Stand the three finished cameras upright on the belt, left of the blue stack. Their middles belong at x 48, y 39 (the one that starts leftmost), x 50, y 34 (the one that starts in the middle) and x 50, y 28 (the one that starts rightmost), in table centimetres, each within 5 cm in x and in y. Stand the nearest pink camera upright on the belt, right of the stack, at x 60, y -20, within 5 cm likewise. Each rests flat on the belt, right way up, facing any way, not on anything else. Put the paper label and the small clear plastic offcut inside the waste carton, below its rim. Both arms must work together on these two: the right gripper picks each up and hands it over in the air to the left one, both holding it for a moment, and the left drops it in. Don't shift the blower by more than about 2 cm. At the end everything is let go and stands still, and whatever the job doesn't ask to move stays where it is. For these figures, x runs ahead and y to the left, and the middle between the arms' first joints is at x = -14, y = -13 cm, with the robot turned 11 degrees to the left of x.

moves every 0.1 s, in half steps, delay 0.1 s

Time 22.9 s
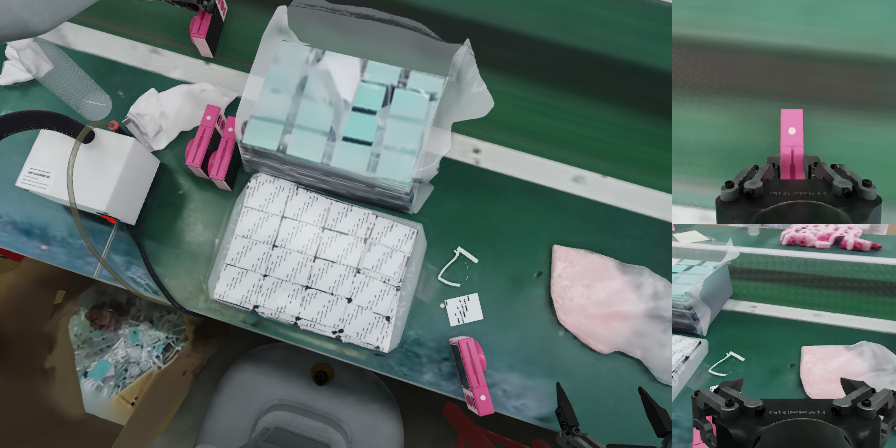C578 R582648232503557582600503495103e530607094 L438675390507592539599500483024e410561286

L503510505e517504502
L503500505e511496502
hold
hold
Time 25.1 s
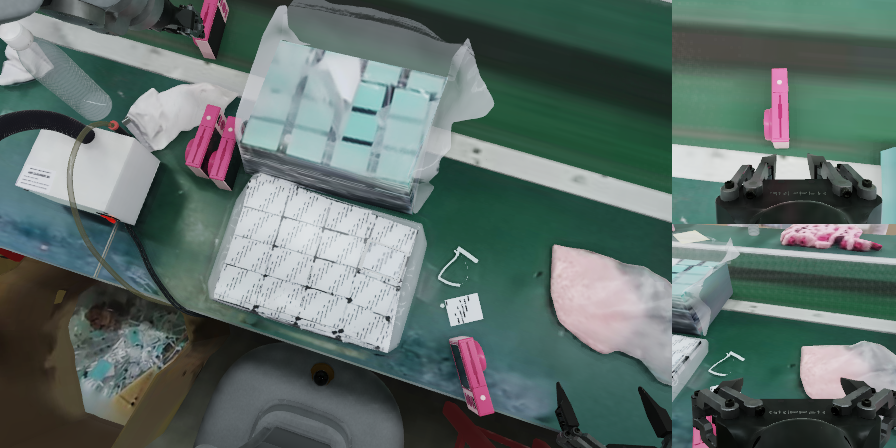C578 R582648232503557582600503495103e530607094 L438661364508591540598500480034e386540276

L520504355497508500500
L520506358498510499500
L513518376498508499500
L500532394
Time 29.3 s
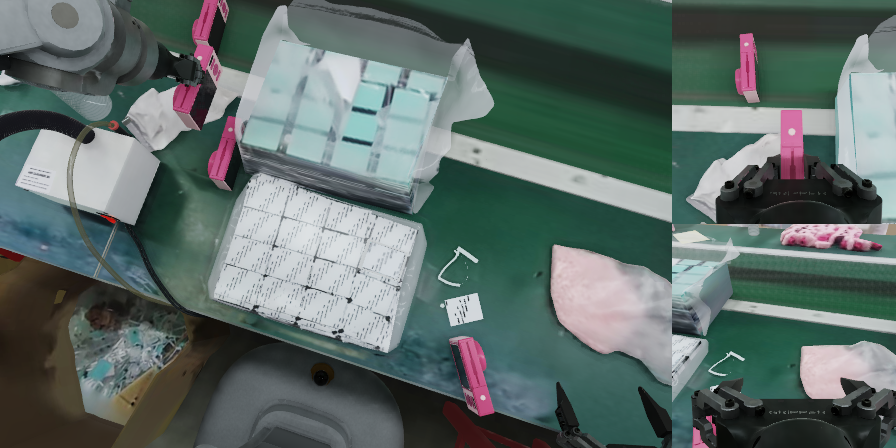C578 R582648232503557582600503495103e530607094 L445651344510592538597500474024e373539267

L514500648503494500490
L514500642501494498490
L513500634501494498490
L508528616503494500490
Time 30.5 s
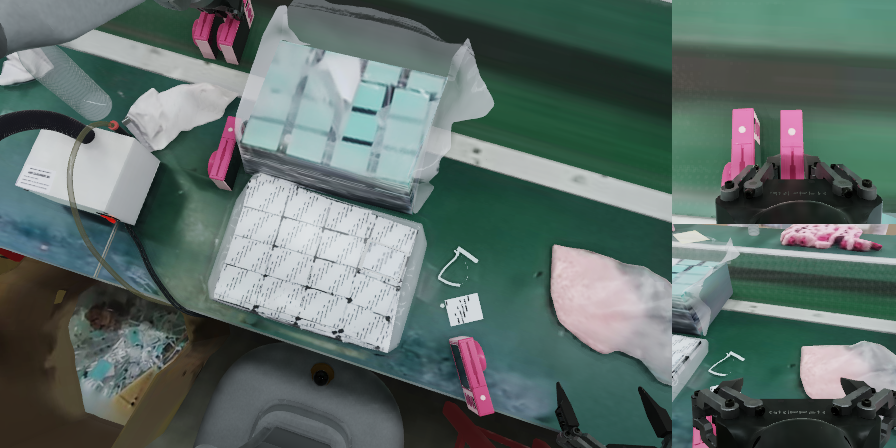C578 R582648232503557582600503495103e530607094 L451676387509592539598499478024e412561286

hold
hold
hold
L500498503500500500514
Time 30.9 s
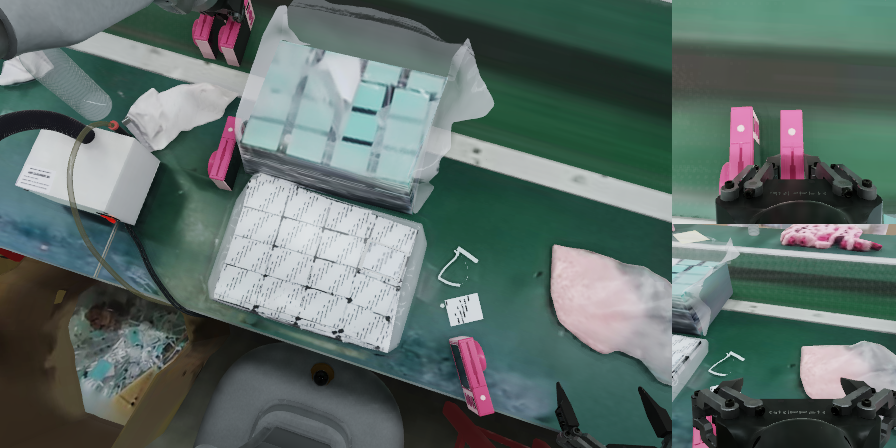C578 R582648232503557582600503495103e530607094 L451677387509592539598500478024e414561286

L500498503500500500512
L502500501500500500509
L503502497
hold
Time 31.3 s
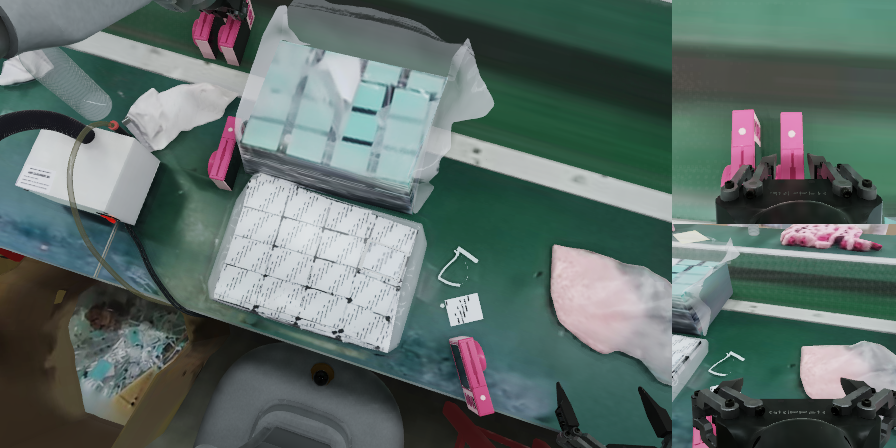C578 R582648232503557582600503495103e530607094 L451677388509592539598500478034e414561286

hold
hold
L497478495
L495456488
L495428472
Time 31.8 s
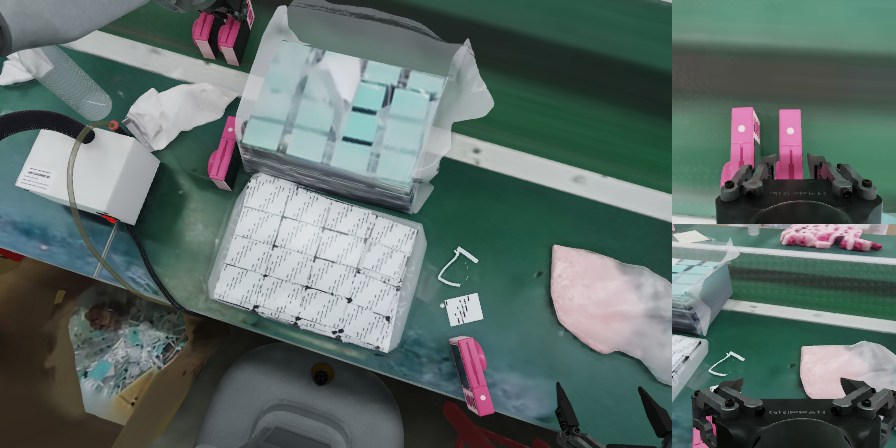C578 R582648232503557582600503495103e530607094 L451674387509592539598500478034e412558286

L498418451500500497500
L503444418498502493500
L506474393497504492500
L504496368495504493500
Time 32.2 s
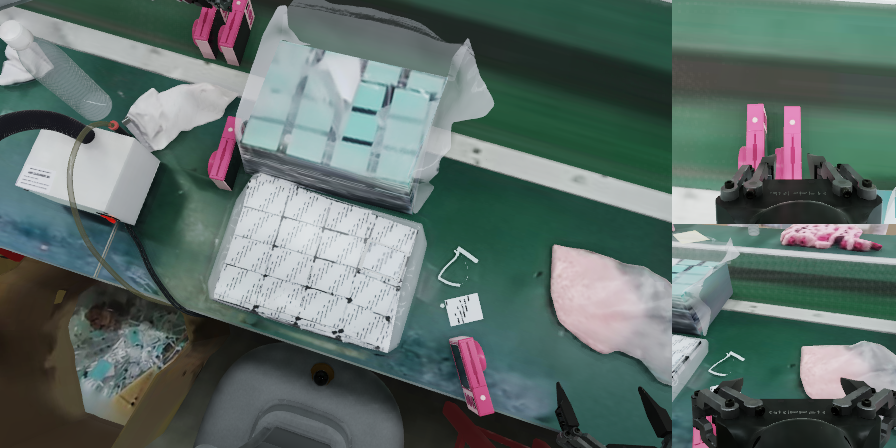C578 R582648232503557582600503495103e530607094 L448660377510591540598498479034e398545281

L508492361495504493500
L509492353495504493500
L507490352497504492500
L508498351497504492500
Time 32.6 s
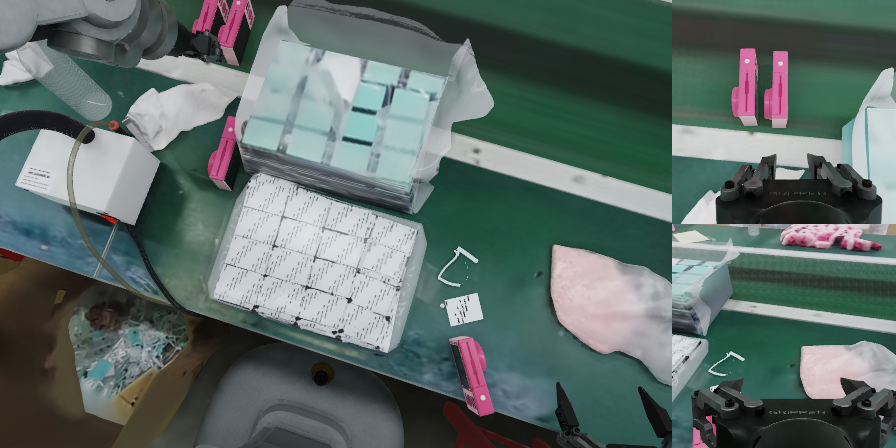C578 R582648232503557582600503495103e530607094 L447658351514591539598494479034e379540272

L509506353497504492500
L516528373497504495500
L520544395e469536481
L518542428e487534494
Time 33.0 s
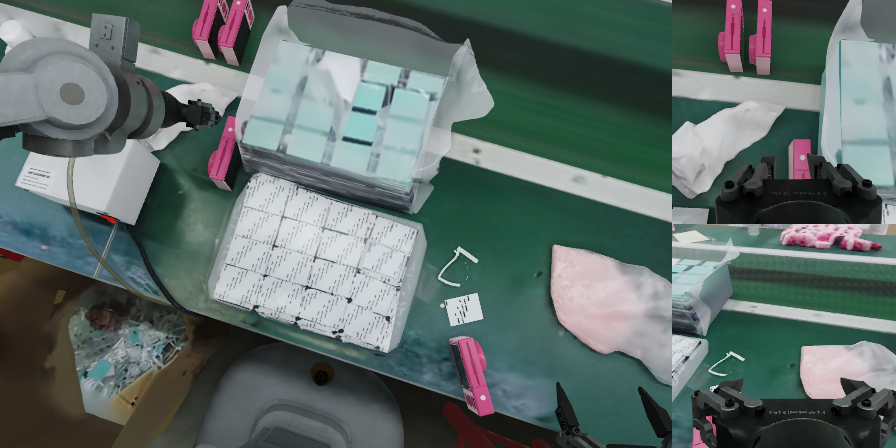C578 R582648232503557582600503495103e530607094 L448661326518591538597490478034e367542263

L512532452
L509510484
L505502494
hold
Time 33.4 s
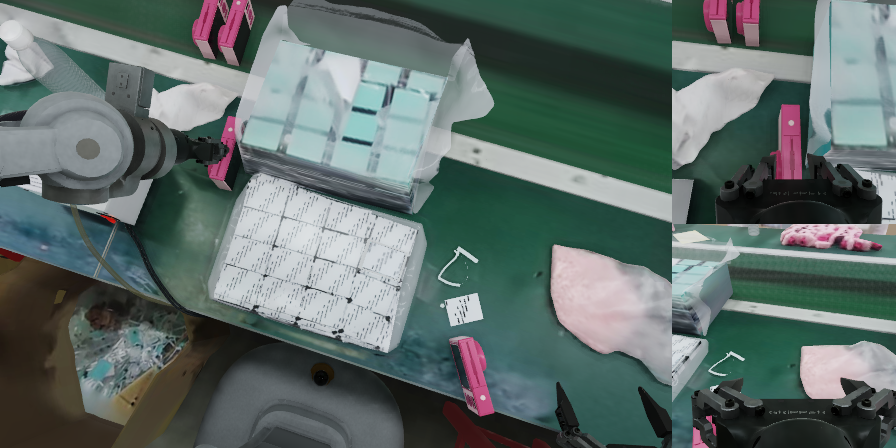C578 R582648232503557582600503495103e530607094 L449667318519591537597489478034e365546262

hold
L505510507
L506520511
L505530515
L506534521
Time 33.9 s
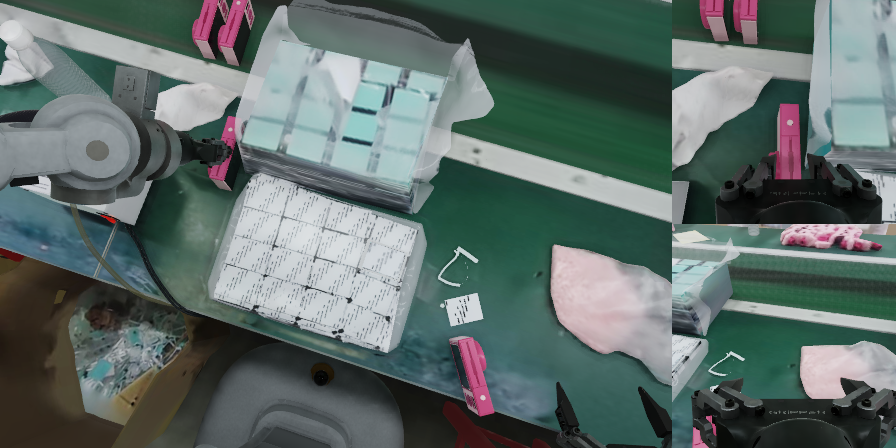C578 R582648232503557582600503495103e530607094 L450670319519591536597489478034e367546264

L504532520
L504526517
L504514511
L502504507
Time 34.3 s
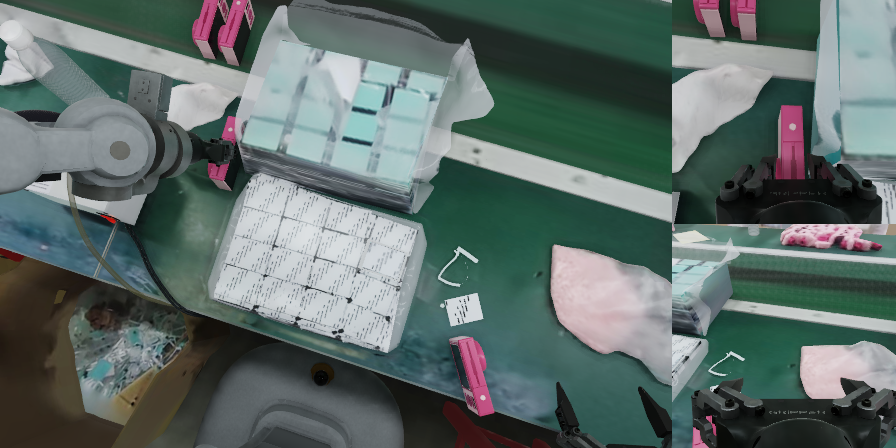C578 R582648232503557582600503495103e530607094 L451676321518591536597489478034e371548268

L502498504501500498475
L503498503500500500475
L502498501500500500482
L502498501500500500485e495508496
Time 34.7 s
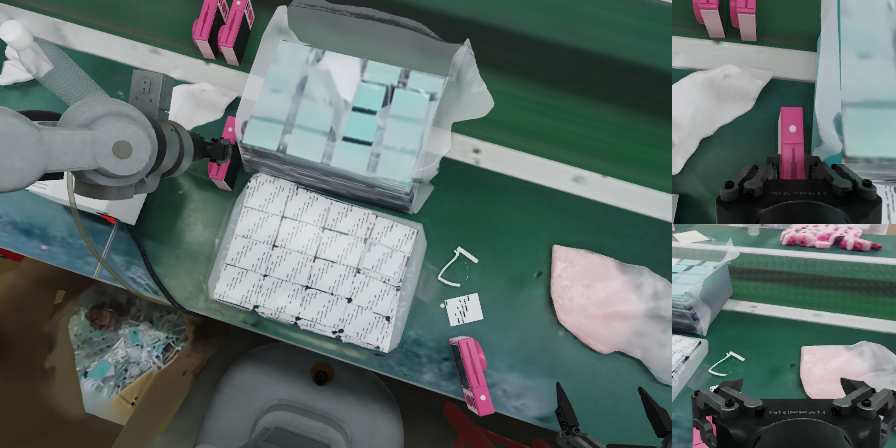C578 R582648232503557582600503495103e530607094 L451676322519591537597489478025e371548268

L502500501500500500485
L500500500500500500485
hold
hold
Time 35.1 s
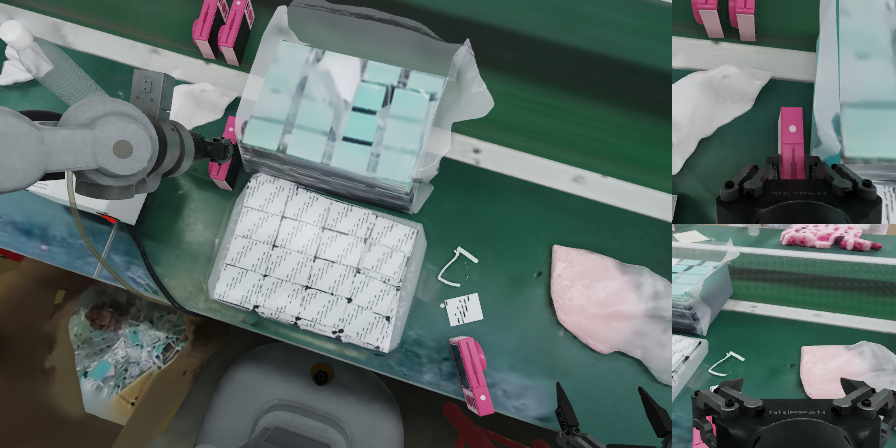C578 R582648232503557582600503495103e530607094 L451676322519591537597489478025e371549267

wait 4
L500474503
L499450504
L502408513
L501382514
L512392547e479488479
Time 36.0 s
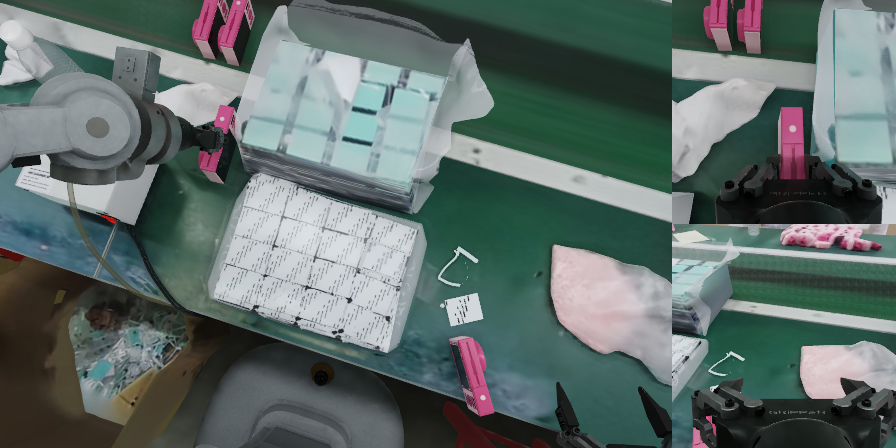C578 R582648232503557582600503495103e530607094 L450664323518592536597490478025e367546264

L521420574e508494507
L523462610501502498490
L526488634
L524502646
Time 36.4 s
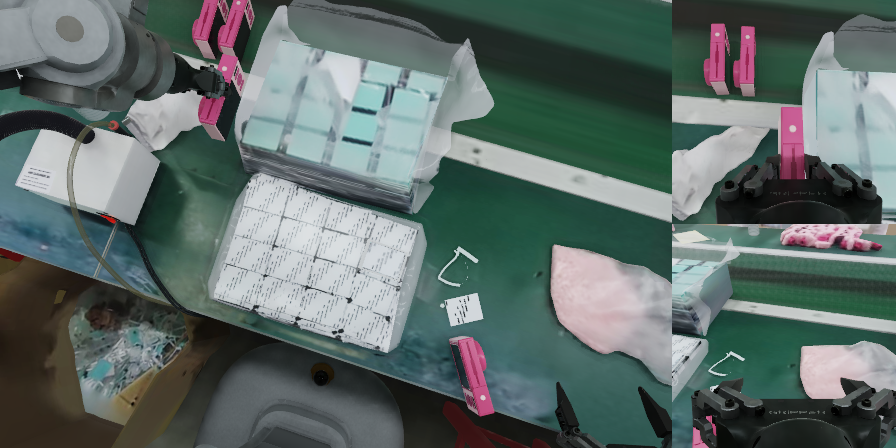C578 R582648232503557582600503495103e530607094 L455651338520591535596489475025e371544266

L523502647502500501490
L521502643
L518502641
L514530618504498501490
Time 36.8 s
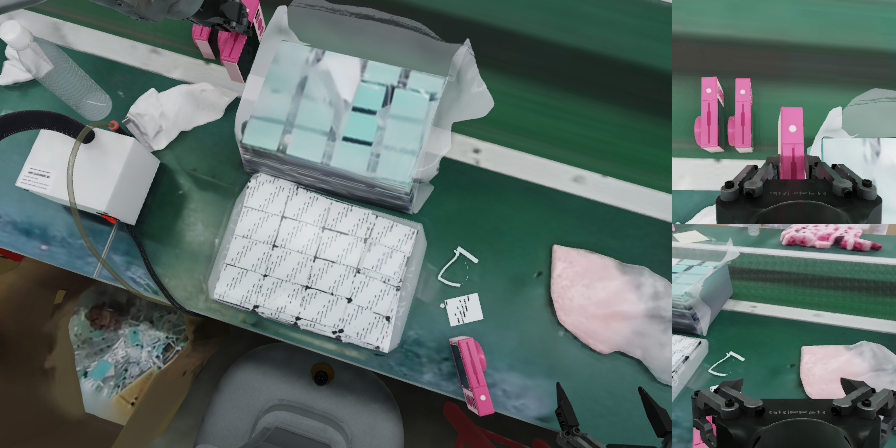C578 R582648232503557582600503495103e530607094 L462652365520592535596489473025e389545278

L510556601
L497586561
L494594537
L491578519
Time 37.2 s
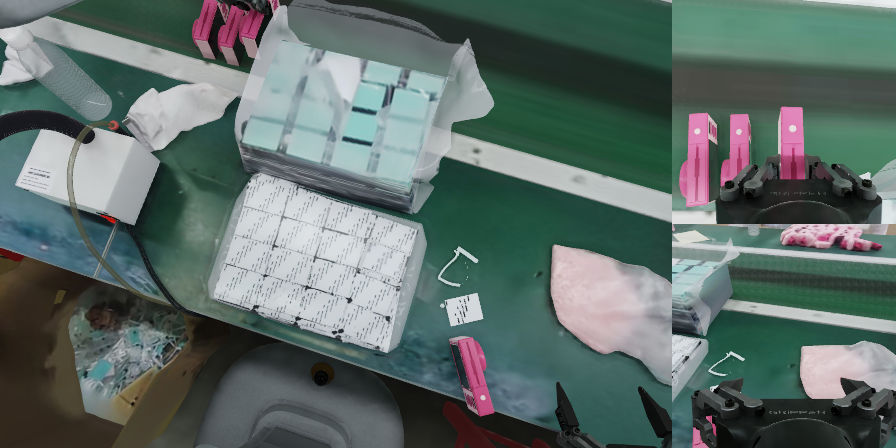C578 R582648232503557582600503495103e530607094 L465665380521591536596489473025e406555285

L494558513
L498532511
L496526507e524508503
L497516503e519500503
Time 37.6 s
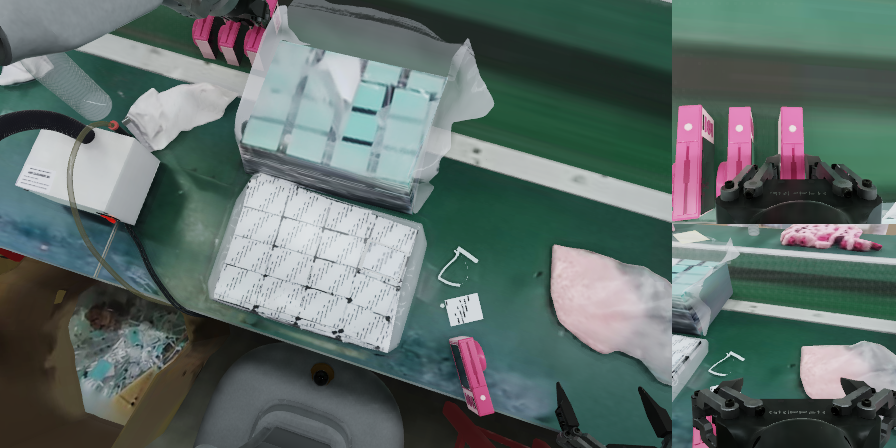C578 R582648232503557582600503495103e530607094 L465676382520591536596489474025e411562286

L497504503
L497498503
L497498503
hold
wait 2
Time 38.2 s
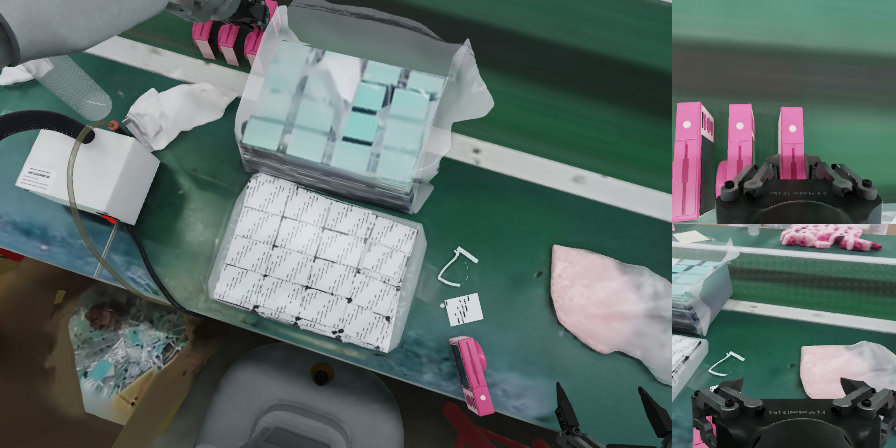C578 R582648232503557582600503495103e530607094 L464677382520591536596490474025e413562286

hold
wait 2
L502500501498500499514
L502500501498500499512
L500502500499500502510
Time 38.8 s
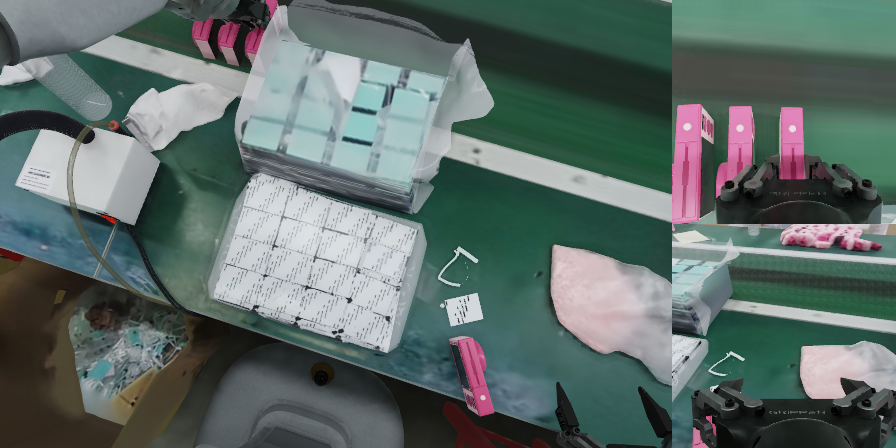C578 R582648232503557582600503495103e530607094 L464677383520591536596489474030e413562286

L501504496
L501502496
hold
hold
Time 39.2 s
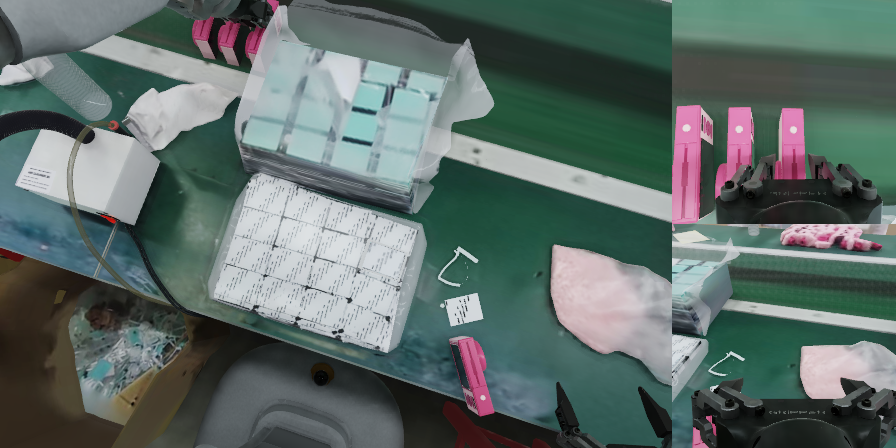C578 R582648232503557582600503495103e531607094 L465677383520591536596490473036e413561286

R478514492493494499492 L495480496
R459526483486488498492 L494460492
R420548470476478497477e549442466 L490426478
R394564460467470495481e570430466 L489408461502502501500
R389568456466468497473 L486416437502504504500
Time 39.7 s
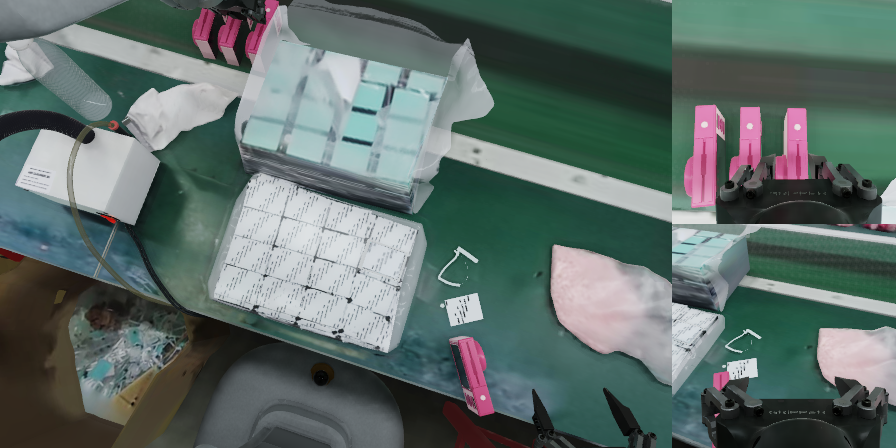C578 R571656227496567574600500505087e536601091 L461667380518591536596491475036e406554285

R400556463470472498482 L486436413502506507500
R427540474477480499483 L484456406501506508500e437436466
R448526484487484499491e612440505 L487460412501504508500e448444468
R474514488493490499495e585450506 L491470434502504507500
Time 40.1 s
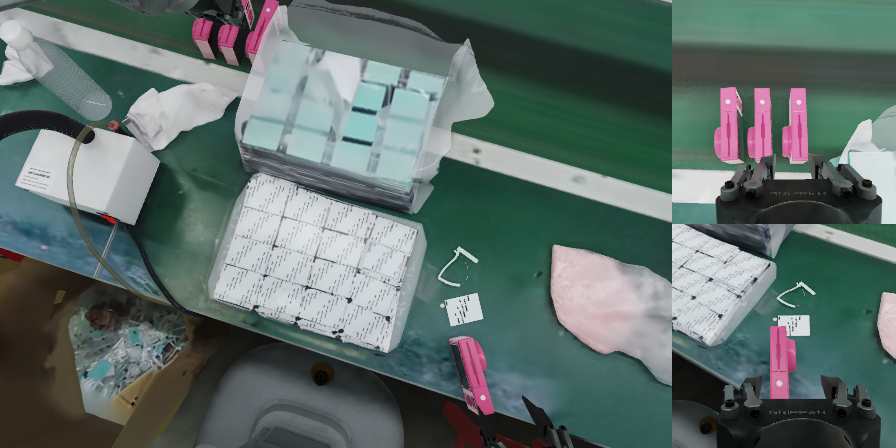C578 R555666221487580559598501521062e550592088 L456654366514591538596497473036e392541279

R487508491496494499500 L495480454
R496500499 L497492476
L501496493e504488498
Le509490502
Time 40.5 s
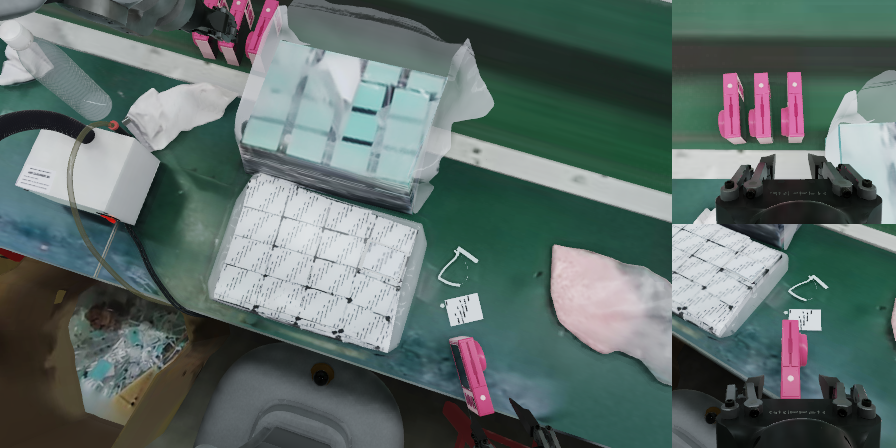C578 R552667220485581557597501524059e559587089 L454650358512592538596499472036e386537275

hold
L502496501
hold
hold
hold
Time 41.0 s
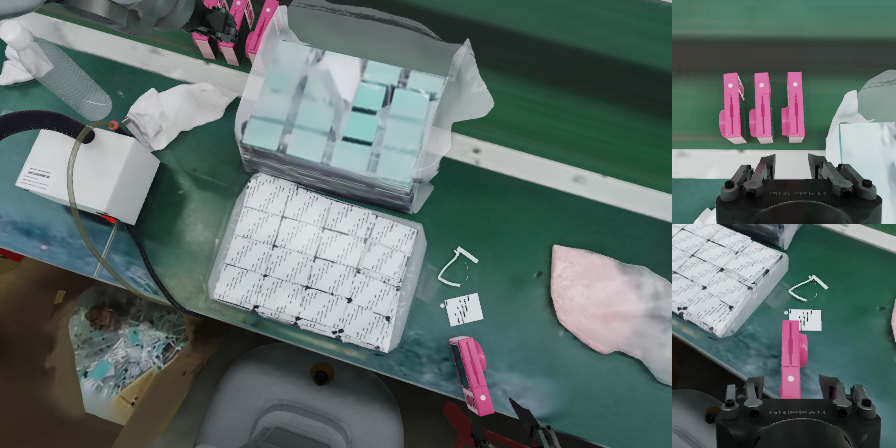C578 R552667220485581557597501524059e559587089 L454650358512592538596499472036e387536275

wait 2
R499514507
R498526511499502502500
R498536517500504500491
R497540519500504500491e528520522
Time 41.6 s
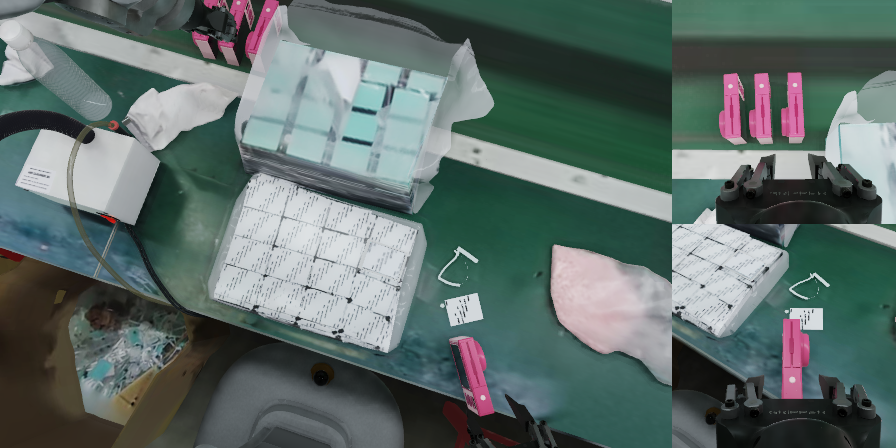C578 R552670221485581556597501523058e561589091 L454650358512591538596499472036e387535275

R495538517500502500489e536514523
R498534514500500500494
R498518509
R500506506
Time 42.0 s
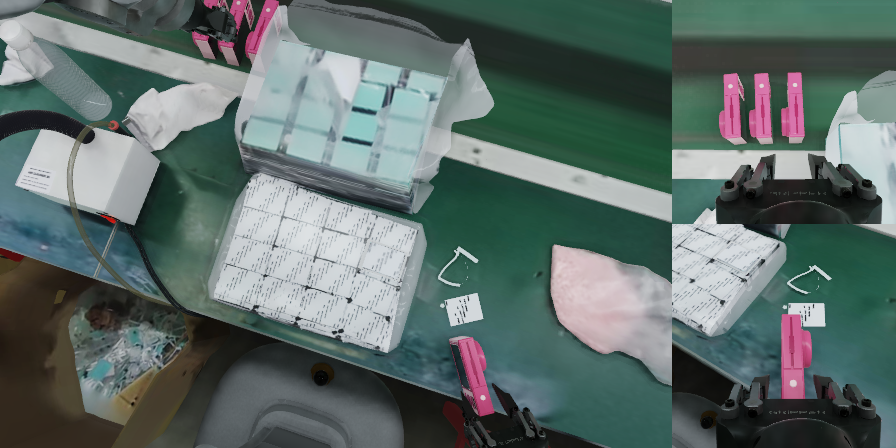C578 R551677224486581556598501522048e565593094 L454650358512591538596499472036e387535275

R500500503500500500463
R502500501500500500463
R502500501500500500472
R502500501500500500488
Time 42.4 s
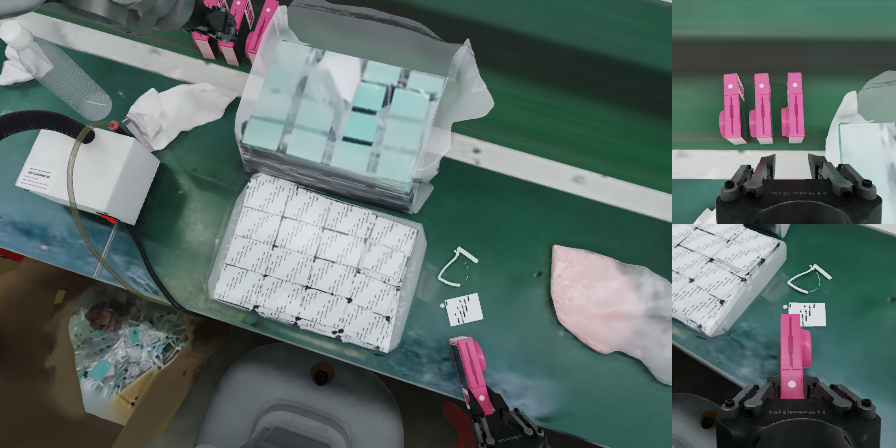C578 R551678224486581556598501522023e566593095 L454650358512591538596499472036e387535275

R502500501500500500488
R502500501500500500488
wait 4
R503482508502502501490
R507462519
R520448560517510499490
R523448589528516498490e497536519
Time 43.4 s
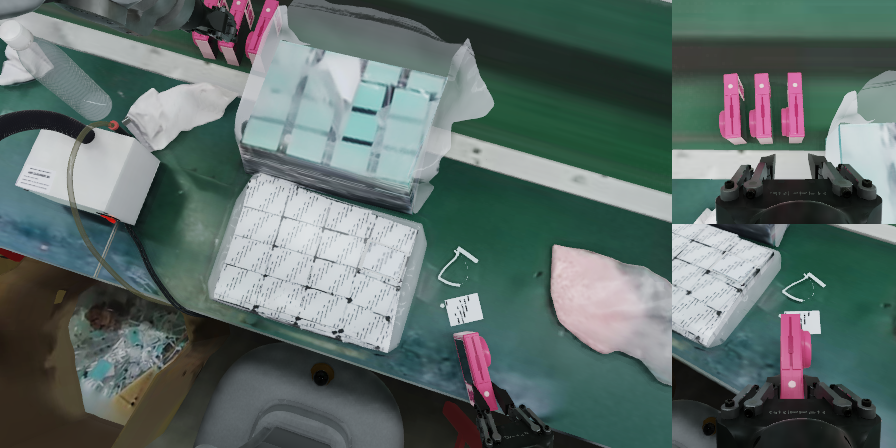C578 R553673228487580559598502519023e569593097 L454650358512591538596499472036e387535275

R523456616537526503490
R527466630540530503490
R528478636531530504490
R526482637523526504490e488612596
